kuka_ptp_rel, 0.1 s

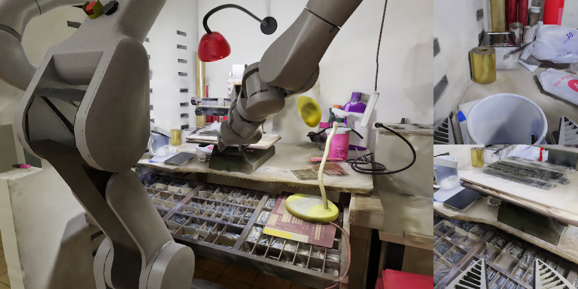R joints -148 -66 1 -129 11 28 -24, 126 -145 138, 70 49 -52, 57 -82 0, 48. L joints 108 13 -4 -126 -16 3 10, 372 303 102, 90 8 -42, 9 -100 0, 108. Camera -619 -460 320, 88 43 -21, 43 -90 -1

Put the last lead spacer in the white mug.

R: GRIP(49.8)
L: PTP_REL {A1 1.90, A2 0.05, A3 -1.22, A4 -5.42, A5 -1.70, A6 5.73, A7 1.25}
L: GRIP(109.8)
